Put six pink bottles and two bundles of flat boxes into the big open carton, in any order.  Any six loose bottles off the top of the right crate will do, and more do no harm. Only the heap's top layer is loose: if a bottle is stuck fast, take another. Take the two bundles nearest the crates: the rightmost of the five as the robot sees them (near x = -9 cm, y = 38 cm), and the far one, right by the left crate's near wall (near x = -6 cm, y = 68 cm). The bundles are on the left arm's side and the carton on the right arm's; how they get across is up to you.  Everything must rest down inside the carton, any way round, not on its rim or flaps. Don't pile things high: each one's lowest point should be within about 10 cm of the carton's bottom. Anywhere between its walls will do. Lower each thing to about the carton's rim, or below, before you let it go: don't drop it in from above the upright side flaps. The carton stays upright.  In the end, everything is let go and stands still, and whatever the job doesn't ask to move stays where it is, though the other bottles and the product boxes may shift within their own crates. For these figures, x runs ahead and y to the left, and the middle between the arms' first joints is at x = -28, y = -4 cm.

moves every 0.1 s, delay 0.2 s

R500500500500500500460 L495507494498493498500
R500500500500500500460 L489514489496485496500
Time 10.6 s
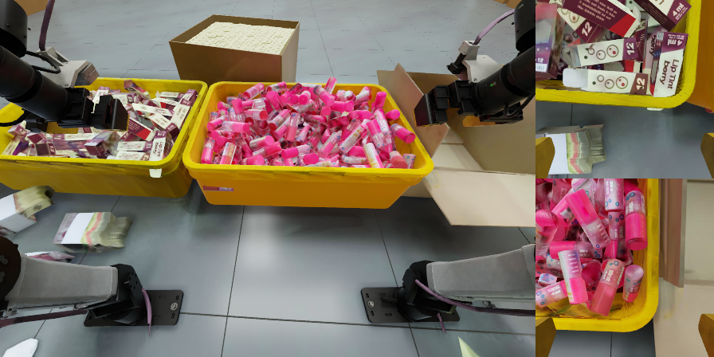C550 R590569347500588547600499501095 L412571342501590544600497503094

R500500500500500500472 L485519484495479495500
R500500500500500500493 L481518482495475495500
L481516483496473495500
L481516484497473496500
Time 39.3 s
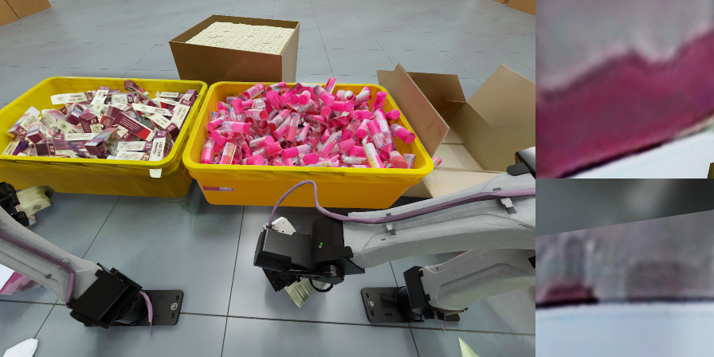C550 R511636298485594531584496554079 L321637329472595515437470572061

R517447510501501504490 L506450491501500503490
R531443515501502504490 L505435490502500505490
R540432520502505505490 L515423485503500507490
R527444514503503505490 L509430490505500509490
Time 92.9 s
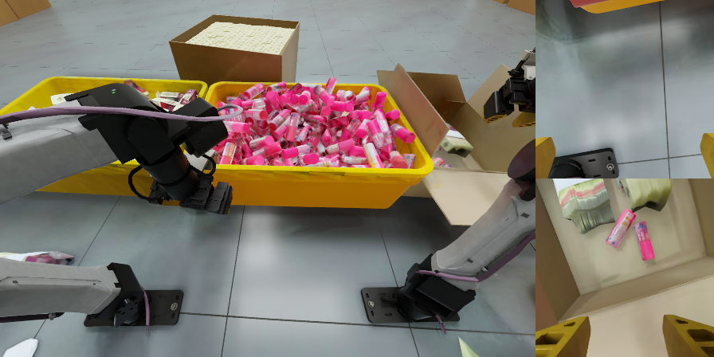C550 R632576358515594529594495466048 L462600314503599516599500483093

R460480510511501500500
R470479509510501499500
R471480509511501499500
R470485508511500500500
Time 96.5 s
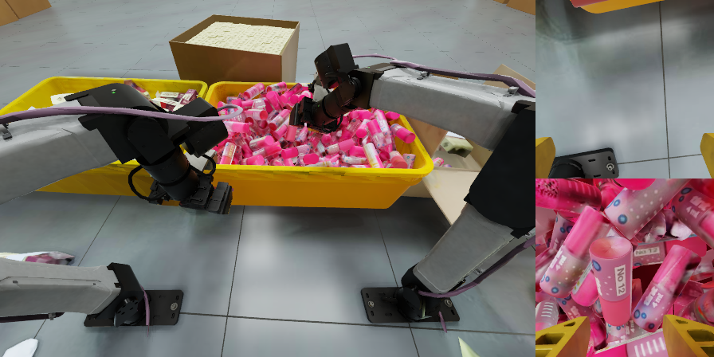C550 R522596381465577554593535509048 L462600314503599516599500483093

R491502516505502503500
R492504515504502502500
R492504513504502502500
R492502513504502502500
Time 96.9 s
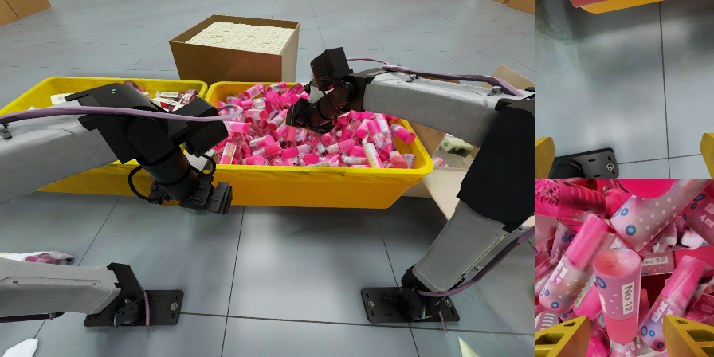C550 R520598384464575555593537510048 L462600314503599516599500483093

R492501513504502502500
R491502513504502502500
R492499511504502502500
R493496510505502502500
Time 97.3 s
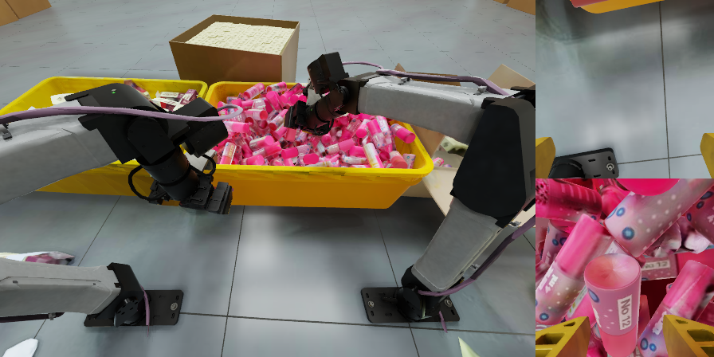C550 R519601385465576555593537509048 L462600314503599516599500483093

R495493509505502502500
R495493508505502502500
R496494508504502502500
R496494507504502502500
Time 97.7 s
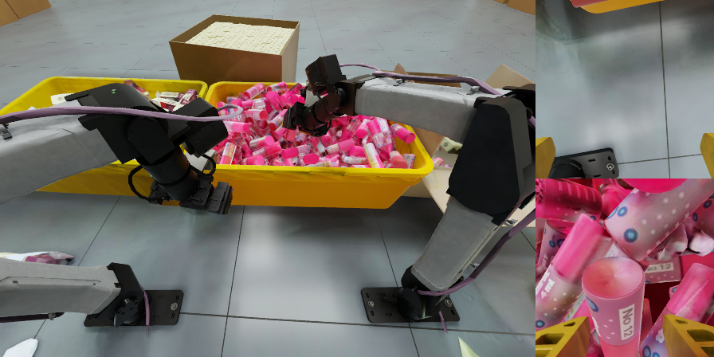C550 R518602386464575555592537510048 L462600314503599516599500483093

R497495506503502501500
R498497505
R499499503
R500499503
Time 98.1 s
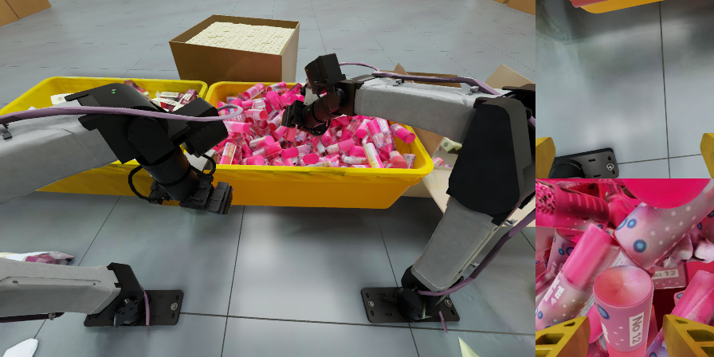C550 R517601387464574557592538510048 L462600314503599516599500483093

R500498502
R500497501
R500497501
R500497501
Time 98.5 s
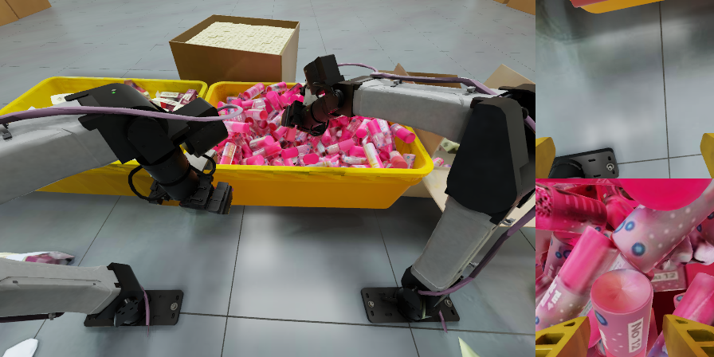C550 R517601388465573558592537509048 L462600314503599516599500483093

R500497501
R500497501
R500498500
hold
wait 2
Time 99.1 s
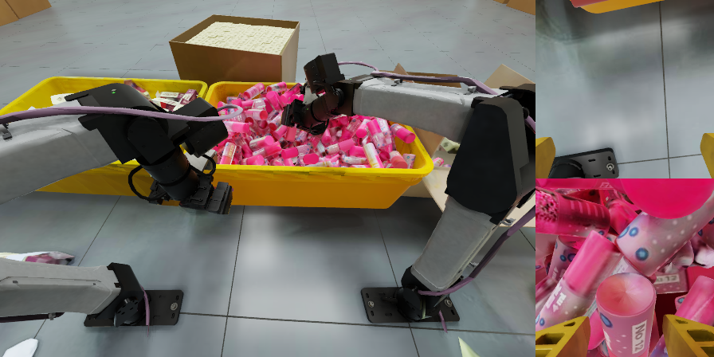C550 R517600388464573558592538509048 L462600314503599516599500483093

R500501499500500500494
R500500499500500500494
R500501499500500500489
R500500499500500500489
R500500499500500500489
